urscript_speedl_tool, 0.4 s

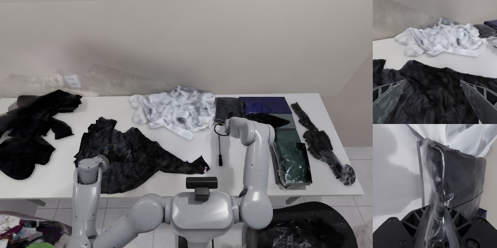R 252 1196 827, 7 74 67, 7 -67 74, 17. L -359 1040 551, 32 57 76, 93 -1 -38, 83. Camera 1247, -2 83 56, 100 2 0

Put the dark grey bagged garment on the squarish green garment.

speedl(in_tool([0.005, 0.167, -0.234, 0.00, 0.00, 0.00]), a=5) # right
rq_move(255) # right
speedl(in_tool([0.000, 0.000, 0.000, 0.00, 0.00, 0.00]), a=5) # left
rq_move(0) # left
